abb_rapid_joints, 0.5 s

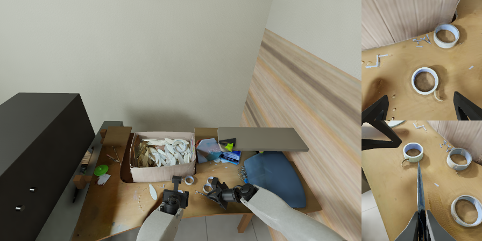R joints -31 -32 59 62 -25 -4 35, 630 -90 77, 32 72 -62, 92 -40 1, 9. L joints 10 11 -30 -75 28 30 -21, 640 72 76, 72 -9 -69, -13 -99 0, 73. Torso joints -157. Base. Camera 155 59 916, 79 -1 -61, 0 -100 1
T_ROB_R: MoveAbsJ [-31.2,-32.0,58.7,62.0,-24.9,-4.1,35.3], vmax, fine, tool0;
T_ROB_R: g_MoveTo 9.4;
T_ROB_L: MoveAbsJ [9.8,10.7,-29.6,-75.0,28.2,30.4,-20.5], vmax, fine, tool0;
T_ROB_L: g_MoveTo 73.4;
Set_torso [-156.8];
Set_base [0.0,0.0,0.0];

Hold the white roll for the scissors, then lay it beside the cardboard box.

T_ROB_R: g_MoveTo 0.0;
T_ROB_L: MoveAbsJ [11.3,9.9,-30.5,-69.5,27.8,28.1,-19.0], vmax, fine, tool0;
T_ROB_L: g_MoveTo 65.1;
